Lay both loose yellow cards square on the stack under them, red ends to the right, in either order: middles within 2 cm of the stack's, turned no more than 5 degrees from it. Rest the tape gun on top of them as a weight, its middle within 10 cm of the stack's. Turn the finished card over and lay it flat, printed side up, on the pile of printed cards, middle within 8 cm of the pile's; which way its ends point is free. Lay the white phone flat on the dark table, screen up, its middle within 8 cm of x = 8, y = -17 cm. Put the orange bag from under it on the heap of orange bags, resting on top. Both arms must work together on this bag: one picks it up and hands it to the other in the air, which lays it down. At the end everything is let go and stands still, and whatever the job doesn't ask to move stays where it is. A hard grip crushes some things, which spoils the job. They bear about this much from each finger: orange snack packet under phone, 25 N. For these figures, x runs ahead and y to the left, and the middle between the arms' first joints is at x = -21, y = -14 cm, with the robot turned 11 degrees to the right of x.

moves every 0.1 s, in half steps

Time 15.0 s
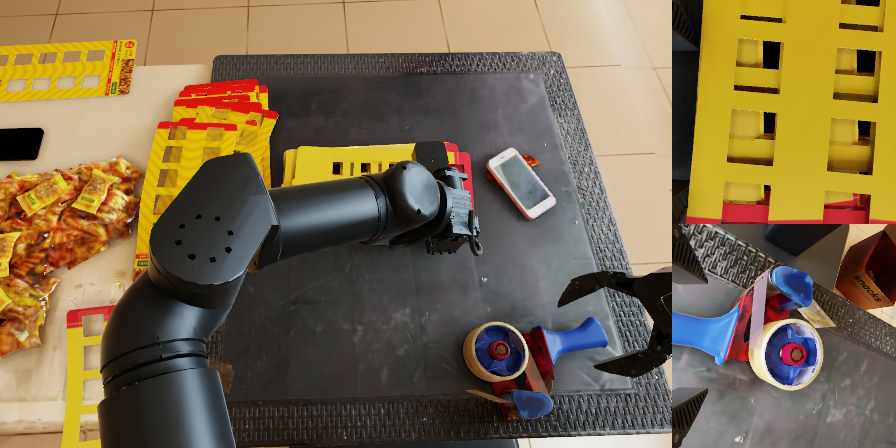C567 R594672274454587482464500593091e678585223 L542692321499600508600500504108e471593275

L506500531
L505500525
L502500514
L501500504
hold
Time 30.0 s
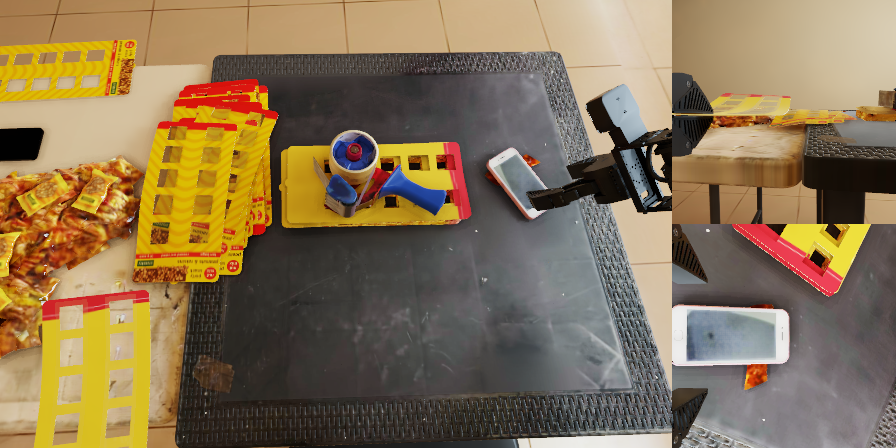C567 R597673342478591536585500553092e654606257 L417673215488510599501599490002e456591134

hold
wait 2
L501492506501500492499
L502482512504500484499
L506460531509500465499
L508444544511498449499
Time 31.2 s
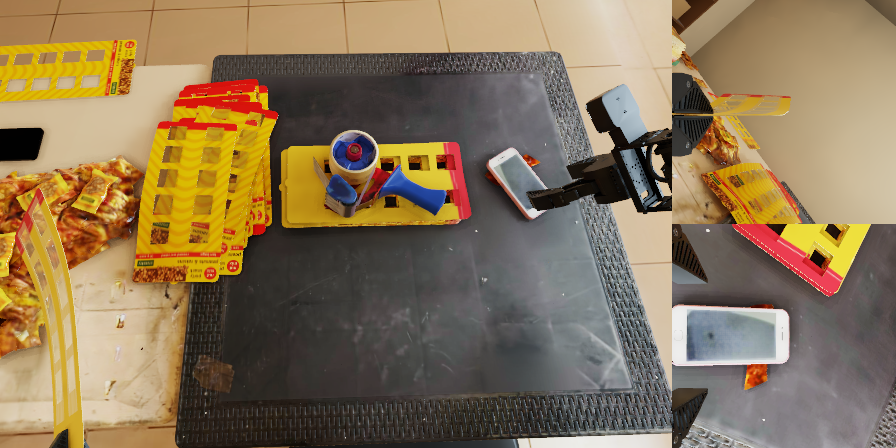C567 R597673342478591536585500553092e654606257 L419648246473501596578559521002e440585144

L540468635523478420499e470542528
L543476641528484417499e468576538
L541474645534486414499
L544484647535496406499
L546492648538502400499
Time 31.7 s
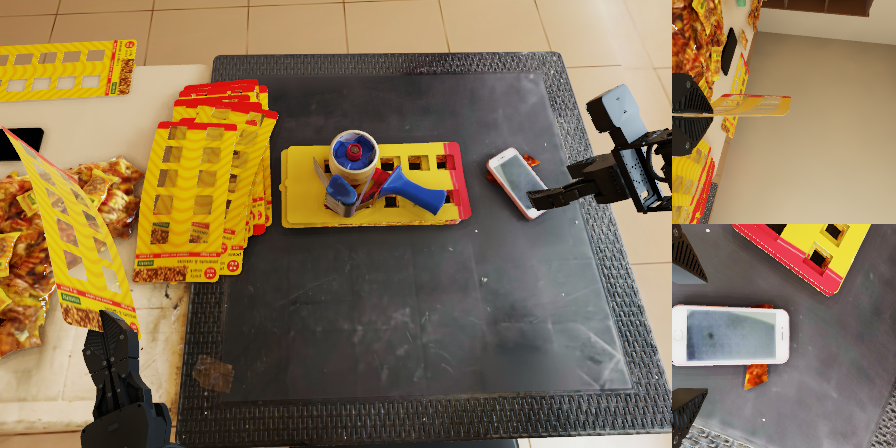C567 R597673342478591536585500553092e654606257 L426644282461505592589477539002e430603158

L545504640536510398499e490612583
L545512629532518399499e509596568
L528504577520510440499
L527506564514514445499
L518516547509514453499
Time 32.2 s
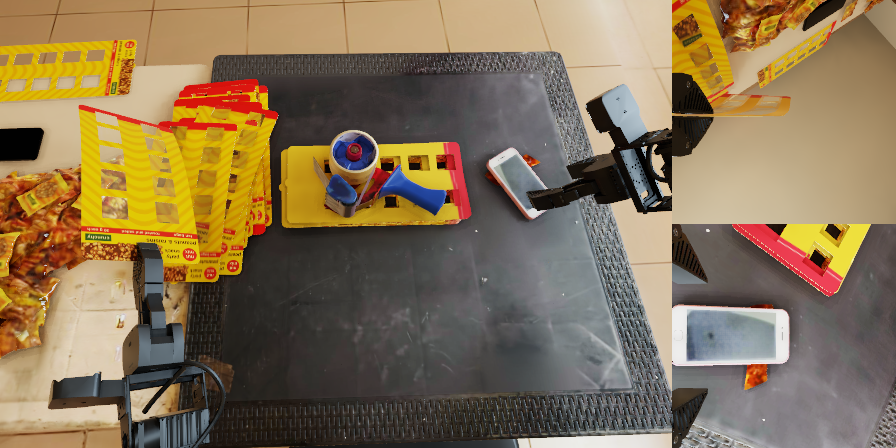C567 R597673342478591536585500553092e654606257 L434649306476509597554419521002e430620172

L524512560512518445499
L515510549508512455499
L515508549507516452499e509518509
L520530557505524434499e506520513
L508534546505518450499
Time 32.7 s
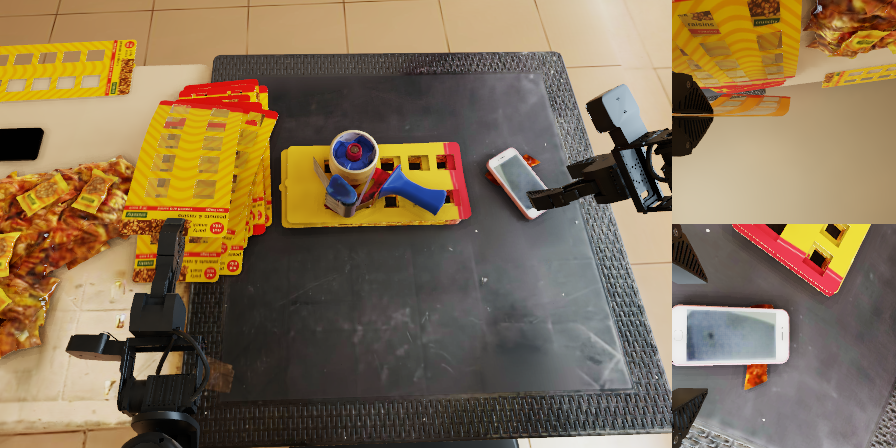C567 R597673342478591536585500553092e654606257 L440656318497512599512401512002e430624175

L498536530502508472499
L498552514494504487514
L501558506490502499509
L501558506482500501516
L503554506476500501511
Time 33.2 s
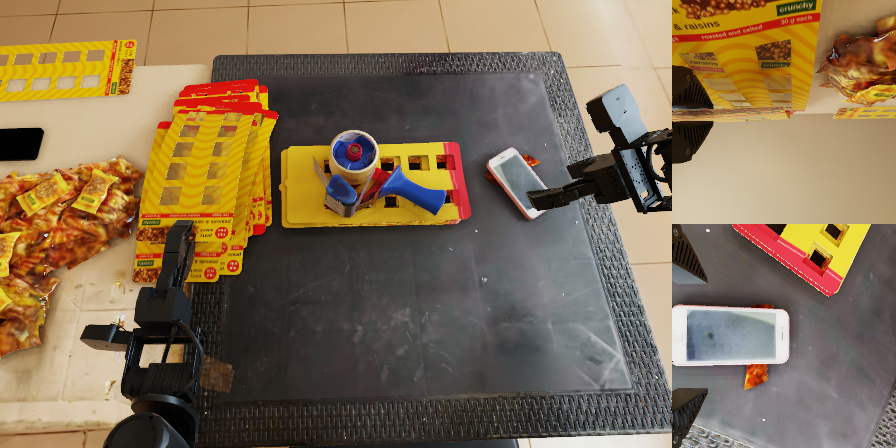C567 R597673342478591536585500553092e654606257 L439670322502521598501402521014e430626180

L501534510474500500517
L503524510470500500513e488492516
L504510513469502502517e487490520
L500502514471500502512
L498496514478500501512
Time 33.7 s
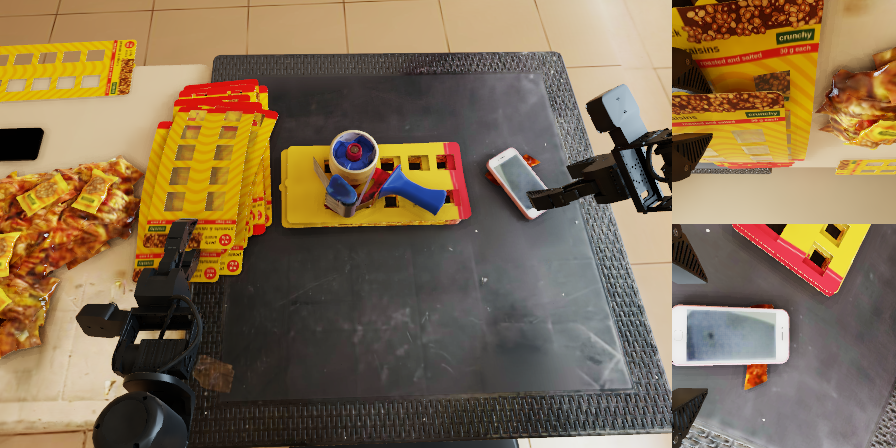C567 R597673342478591536585500553092e654606257 L439677323502548588501412548036e427624185

L502496512482502500507
L501496508492500501500
L499492506
hold
hold
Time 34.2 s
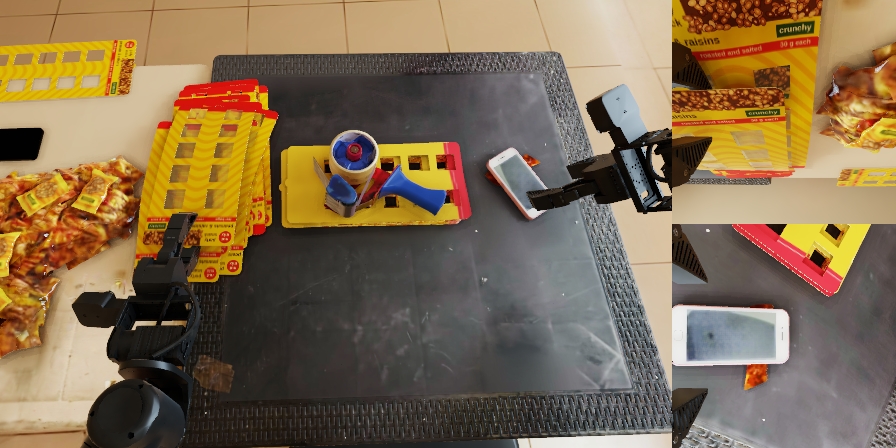C567 R597673342478591536585500553092e654606257 L439677324502553585501415553041e425623188

hold
R497510504 L502500488
R495520507 L502500474
R488542512 L498500453
R484560516 L496500441
R484556512 L498480441
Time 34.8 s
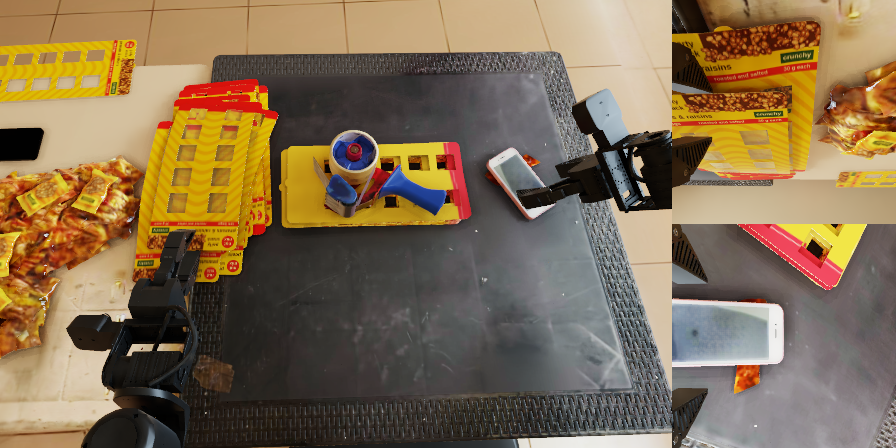C567 R595680346478590537585499553092e651608258 L439676315502553585501415553041e426619179

R489544509 L497460447
R491532507498500500495 L498430457
R494528503498500500495 L498418459
R496518501498500500484 L498432473
R498510498498500500484 L498456484
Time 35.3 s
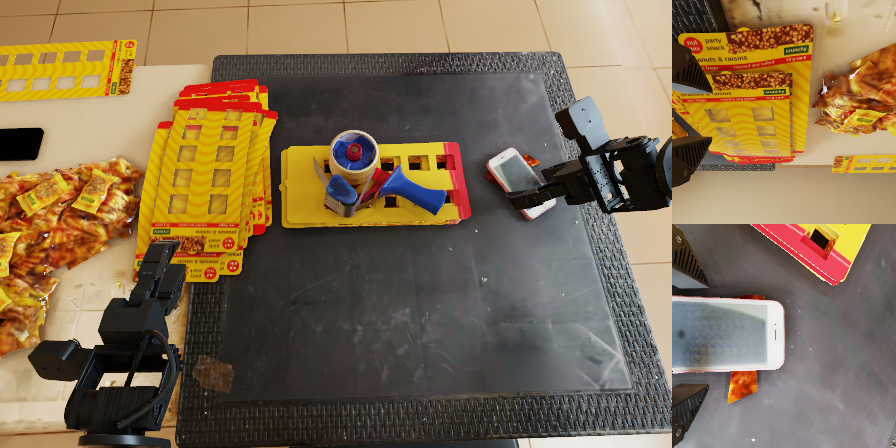C567 R593686347478591536585500553083e649610259 L439661305502553585501415553041e429614167

R498506498500500500484 L499480492e510502485
R498504498500500500484 L500494498e507506493
R498504498500500500484
R500502498500500500485
R500502498500500500487
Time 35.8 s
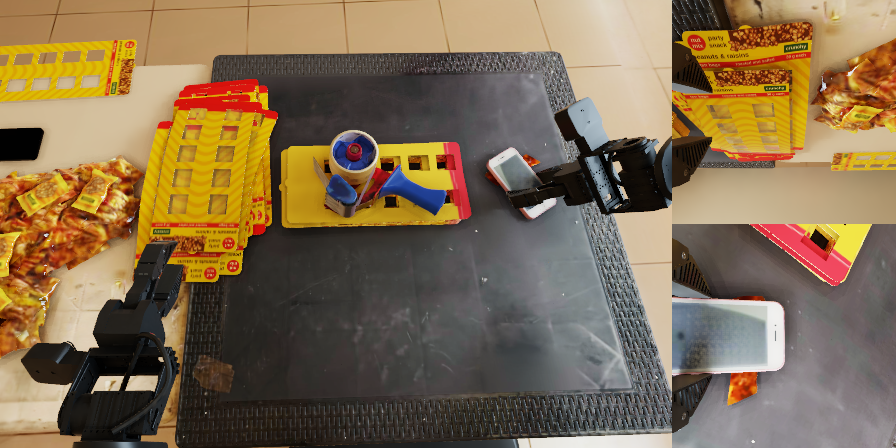C567 R593686347477591536585500553069e649610259 L439659305502553585501415553041e430614165

R500502498500500500492
R500486498500500500492
R500470500500500500492
R500436502
R501404510
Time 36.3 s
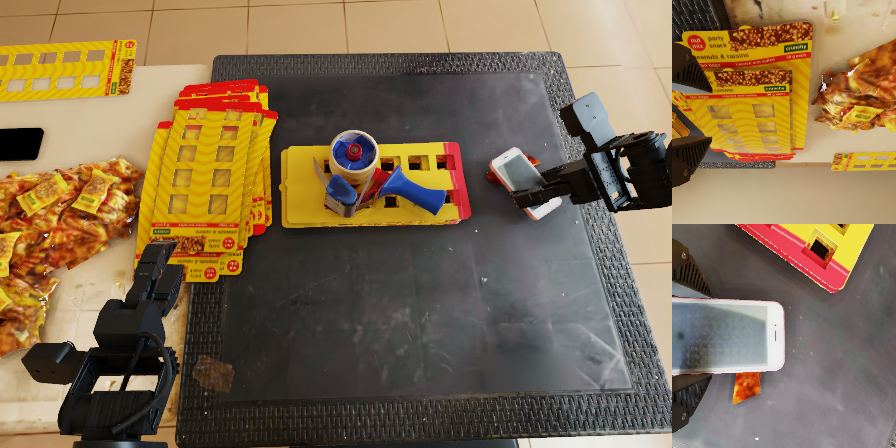C567 R593682345478591534585500553069e649609260 L439659305502553585501415553041e430614165

R500412514
R500436512
R499468506
R499484508
R499492506
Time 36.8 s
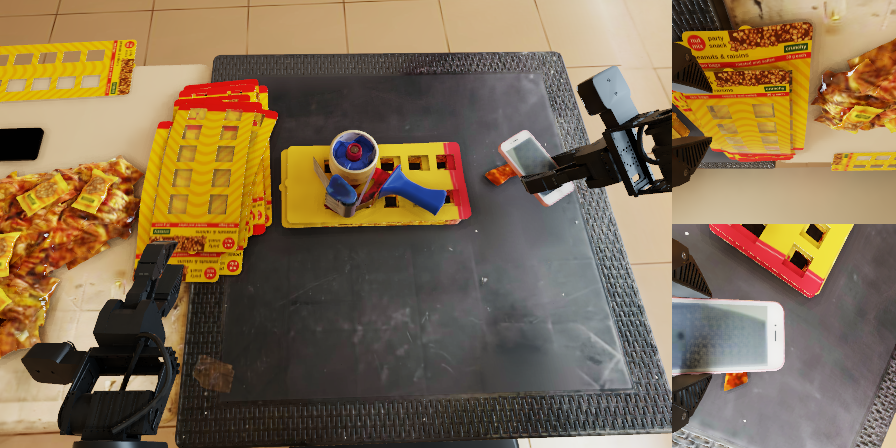C567 R593670346478591535585500553069e649605261 L439659305502553585501415553041e430614165

R499492504
R499492504
R499492504
R499494504
R500496502
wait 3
R493496491498498498490
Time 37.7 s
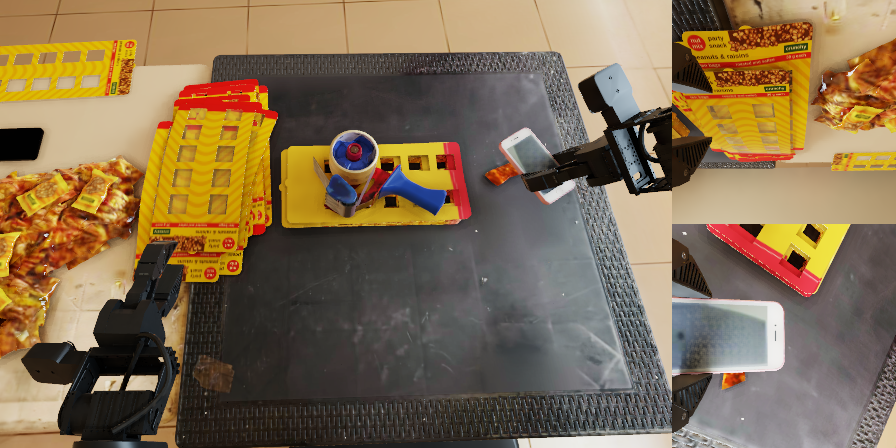C567 R593669347478591536585500553069e649605262 L439659305502553585501415553041e430614165

R488492482496496497490
R469482459493490495490
R458474442491488491490e492478515
R436468421489484490490e489472521
R433470404488482488490
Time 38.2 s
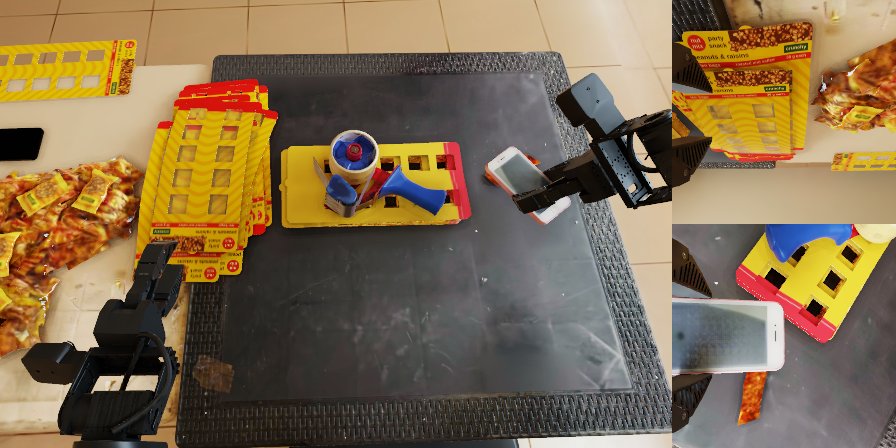C567 R583663332481595526579499561069e647601265 L439659305502553585501415553041e430614165

R426480393489482488490
R422486390491484491490
R421500388491486493490e492478513
R420508390495490495490e486488512
R421518388498492498490
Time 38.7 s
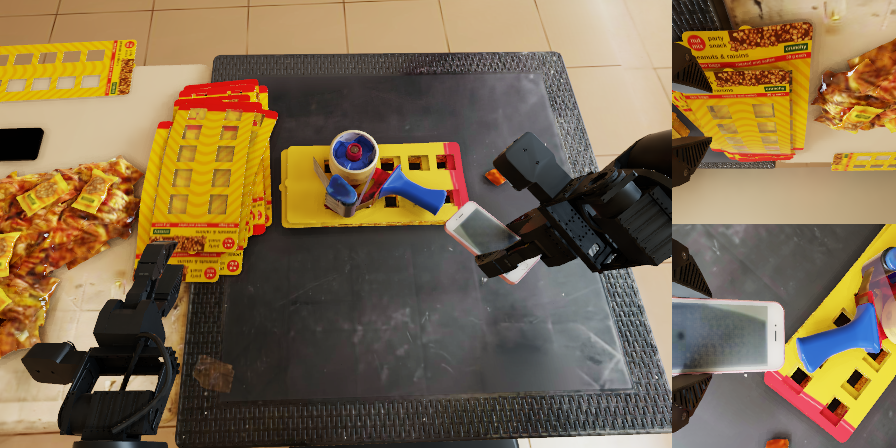C567 R563660305484597519573499568069e644598268 L439659305502553585501415553041e430614165

R419526386500494500490
R417538386501496504490
R415546385501498506490e469542502
R424556395503502508490e468544500
R434560406505502507490
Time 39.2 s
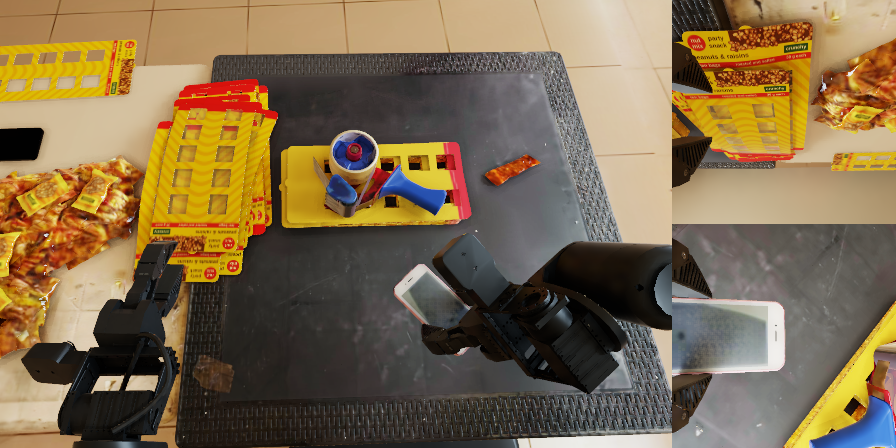C567 R542669281479595525574499567069e637607268 L439659305502553585501415553041e430614165

R461572434
R478582457498498502490
R496572483
R502558486e501510494
R503540492e502500500
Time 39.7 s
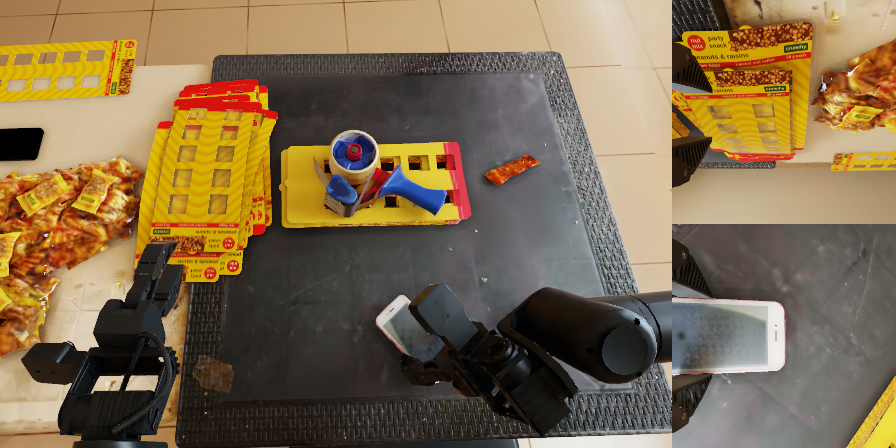C567 R538685274477594525574500568069e634616265 L439659305502553585501415553041e430614165

R505530497
R502518498500500500522
R502510498498500500522
R503506496498500500517
R505506497498500498507
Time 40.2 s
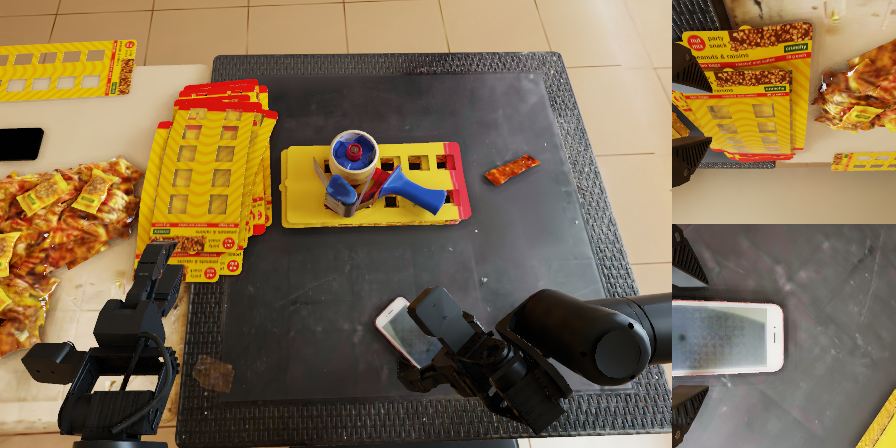C567 R538687274477594525573500568089e634616265 L439659305502553585501415553041e430614165

R504506499
R504506499
R502504498
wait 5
R503488496
R505476493
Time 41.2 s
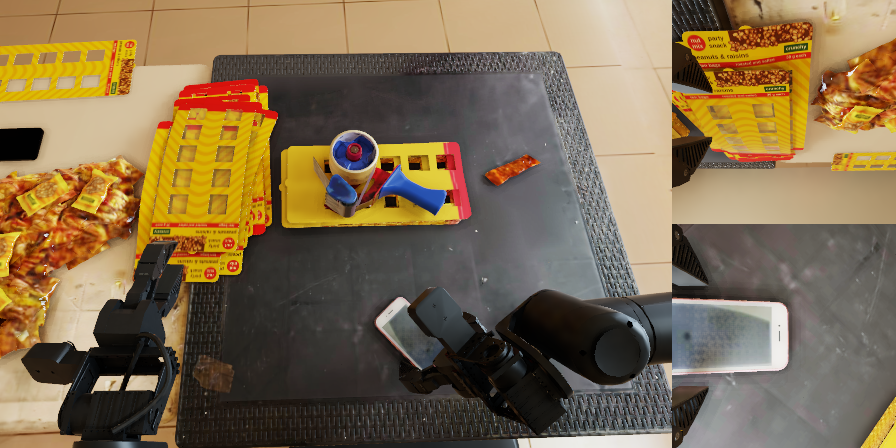C567 R539687273478595524573500568089e634616266 L439659305502553585501415553041e430614165

R516452502502512498500
R528434516505524495500
R539444552508546489496
R547462581508564483500e478434543
R555472598511576481492e460368571
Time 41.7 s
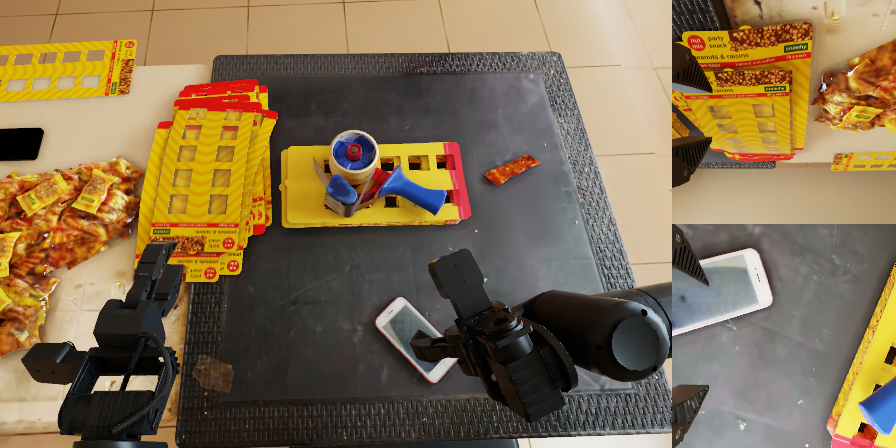C567 R547676281495595530591492541087e633610269 L439659305502553585501415553041e430614165

R570472621517580476493
R575474629521578481491
R573476631522574485494
R571484627519568493491
R567488626521564497494
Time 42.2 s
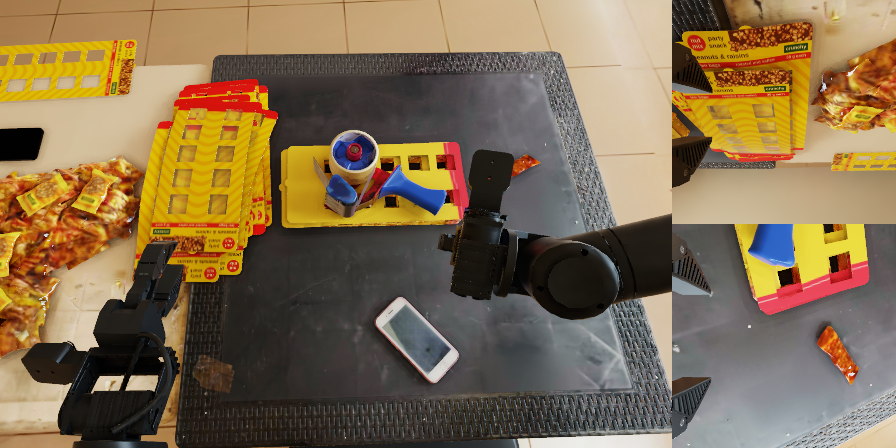C567 R566671315533588534591479466075e621585280 L439659305502553585501415553041e430614165

R568498622518562504491e483490504
R564500622515558508494
R564502622512552514492
R556510619511548520494
R549512598507538519493
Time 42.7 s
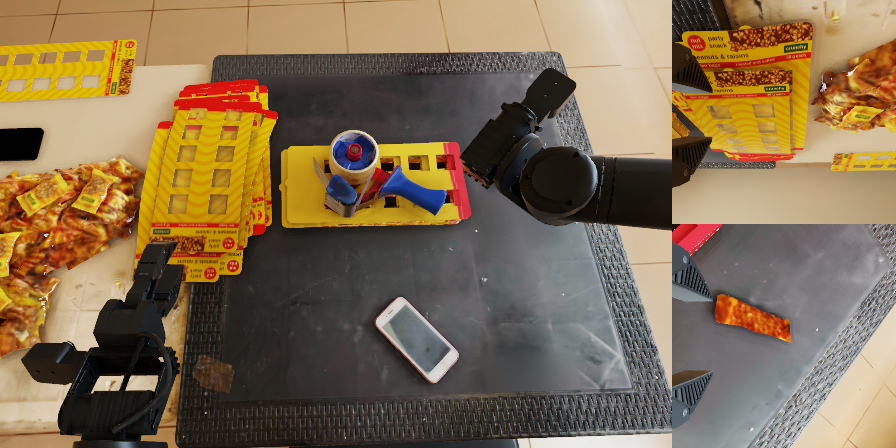C567 R582672345538589526567493426064e618587280 L439659305502553585501415553041e430614165

R540512578504530517495e488512500
R523508552502518512500e488506500
R516504532503510508500
R504504513499504504500
hold
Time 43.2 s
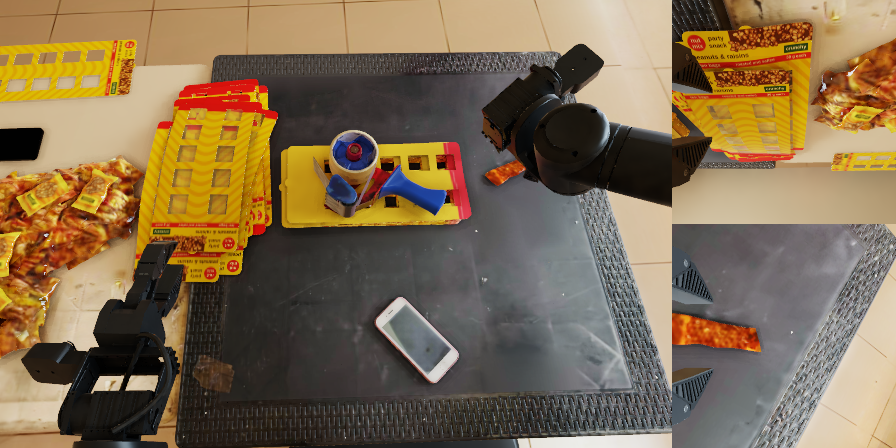C567 R587674355534591524558500418060e617588280 L439659305502553585501415553041e430614165

hold
hold
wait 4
R504512503
R507524505
R515544510500502500495
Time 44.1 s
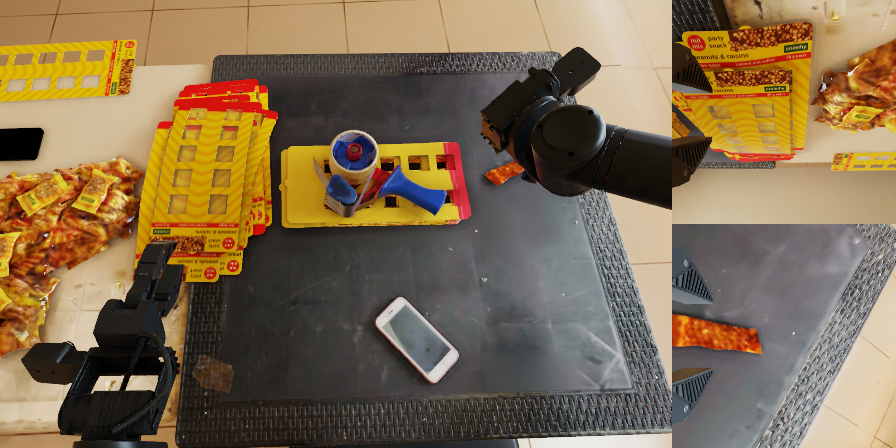C567 R587677356533591523558500418060e616590280 L439659305502553585501415553041e430614165

R518556513500502500495
R517546506500502500494
R514532502
R510520503e497522495
R508518503e497522495
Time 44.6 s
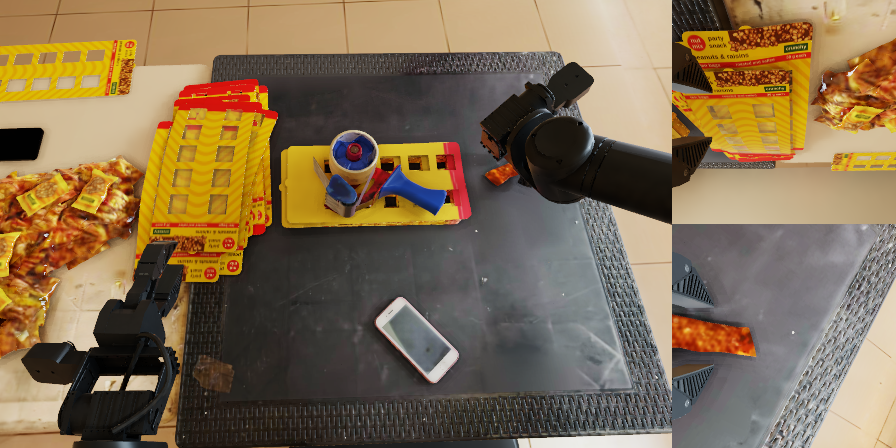C567 R591685358533591524557500418054e614595279 L439659305502553585501415553041e430614165

R502512500498500500495
R502504500500500500495
R500500502500500500492
R500500500500500500492
R502500500500500500492
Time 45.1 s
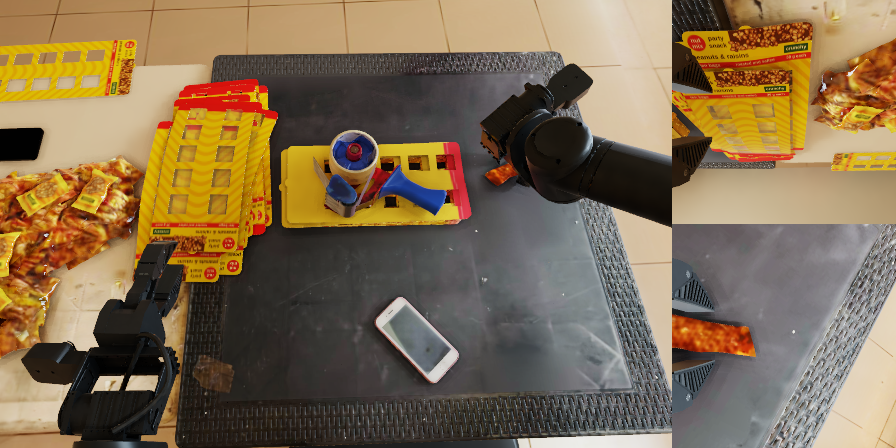C567 R591686358533591523557500418045e613597279 L439659305502553585501415553041e430614165

R502500500500500500492
R500502500500500500492
R500502500500500500492
R500502500500500500492
R500502498500500500492
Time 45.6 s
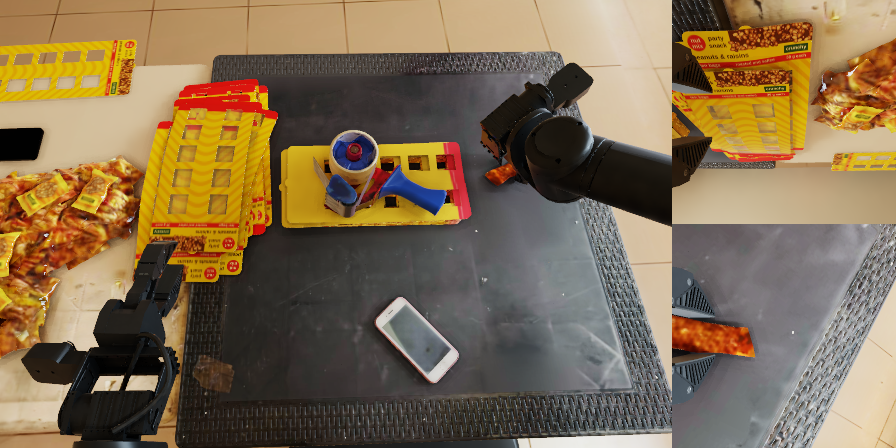C567 R591686359533591523557500418034e613597279 L439659305502553585501415553041e430614165

R500502498500500500492
R500504498500498500492
R500504498500498500492
R500504498500500500492
R500504498498500500492
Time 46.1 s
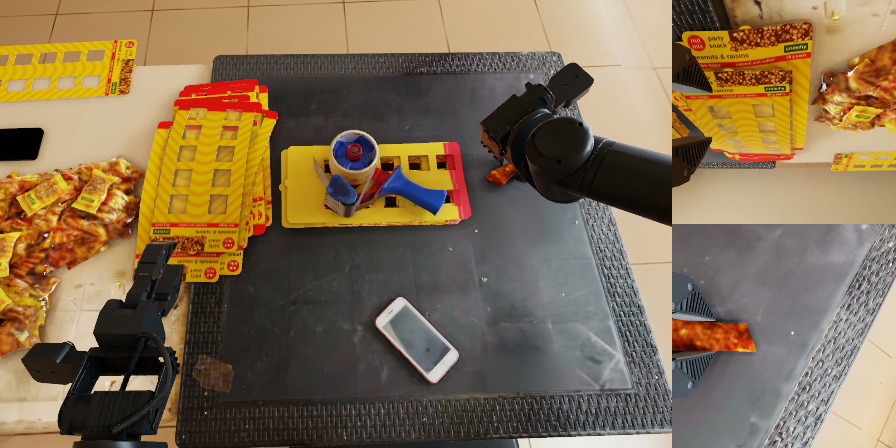C567 R591686359533591524557500418029e614597279 L439659305502553585501415553041e430614165

R500504498498500500495
R500504498500500500506
R500488498
R501472496
R502436500
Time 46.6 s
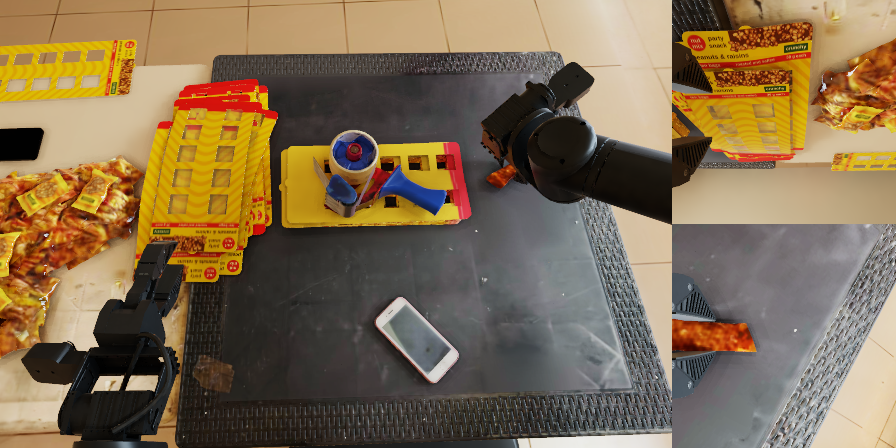C567 R591683357533592522557499418028e615595279 L439659305502553585501415553041e430614165

R503406508
R500416512
R499438510
R501466504
R501482506
